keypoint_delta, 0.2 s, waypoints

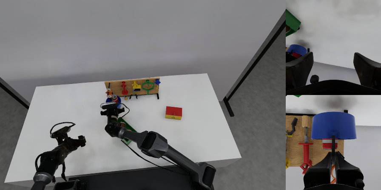R -213 912 545, -14 34 93, -99 2 -15, 5. L -364 840 284, -3 82 57, -96 13 -24, 72. Camera 1042, -2 83 56, 100 2 0

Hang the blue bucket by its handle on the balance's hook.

R492508497500501498509501500 L500500500504499500495500499
